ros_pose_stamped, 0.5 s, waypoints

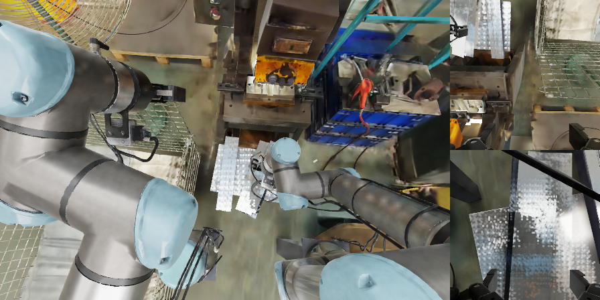R 316 -17 71, 2 5 -100, 30 95 6, 88. L 370 285 529, 50 -2 -86, 2 100 -2, 87. Camera 109 100 931, 33 6 -94, 8 -100 -4
right_pose: {position: {x: 0.3157, y: -0.0172, z: 0.0711}, orientation: {x: 0.150, y: 0.988, z: 0.027, w: 0.004}}
right_gripper: {position: 0.0876}
left_pose: {position: {x: 0.3704, y: 0.2845, z: 0.5295}, orientation: {x: 0.007, y: 0.965, z: -0.011, w: 0.261}}
left_gripper: {position: 0.0874}

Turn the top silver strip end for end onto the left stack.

right_pose: {position: {x: 0.3188, y: -0.0160, z: 0.0361}, orientation: {x: 0.181, y: 0.983, z: 0.027, w: 0.005}}
